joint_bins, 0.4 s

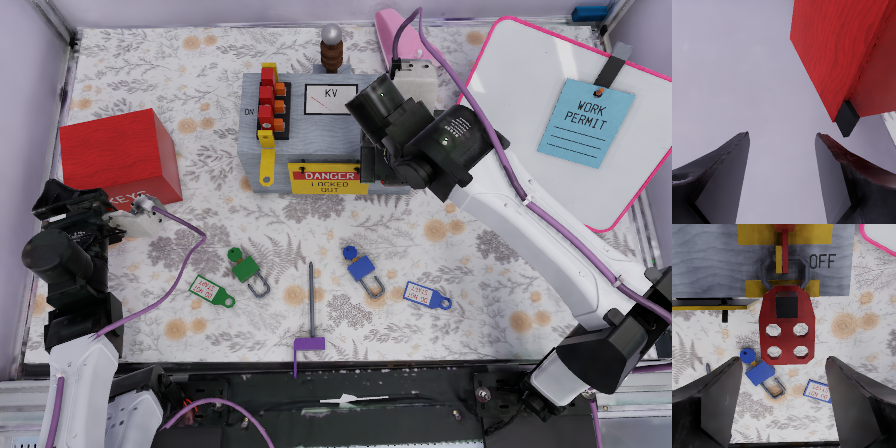R joints 41 103 103 -65 22 38, 331 -73 220, 54 -2 -84, -3 -100 0, 61. L joints 18 54 19 18 4 86, 313 431 182, 93 22 -29, -25 -16 -95, 45. Camera 22 27 893, 31 -1 -95, -3 -100 0

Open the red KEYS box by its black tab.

128 128 128 128 128 128 178 132 129 120 132 131 136 131
